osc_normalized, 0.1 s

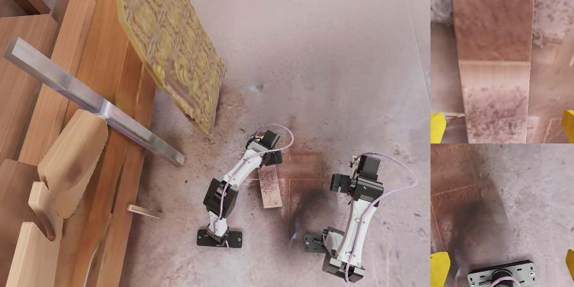R 186 -280 257, 29 -4 -96, -18 -98 -1, 94. L 337 29 94, 18 -9 -98, 18 -98 12, 94. Camera -120 0 1420, 37 18 -91, 7 -98 -17

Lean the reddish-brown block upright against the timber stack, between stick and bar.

[0.000, 0.000, 0.000, 0.000, 0.000, 0.000, -1.00, 0.000, -0.001, -0.003, -0.005, 0.003, -0.005, -1.00]
